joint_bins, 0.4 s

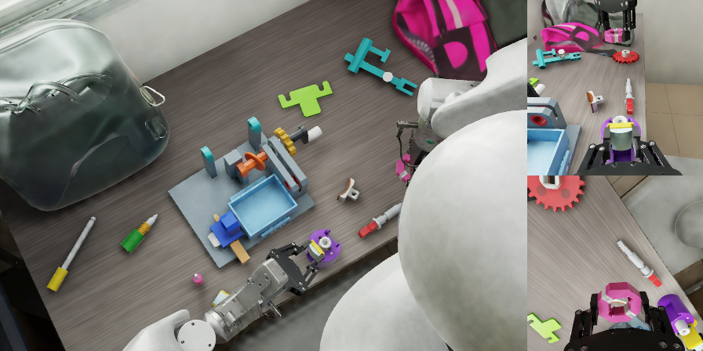R joints 96 59 -132 -125 -81 -55 23, 243 -219 147, -2 1 -100, -81 59 2, 49. L joints -43 46 120 -87 -35 -41 0, 212 8 94, 15 -95 -26, -99 -16 -1, 25. Camera 52 198 1220, 27 -16 -95, -51 -86 0

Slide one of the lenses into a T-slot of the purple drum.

128 128 128 128 128 128 128 21 130 126 128 132 128 126 128 0
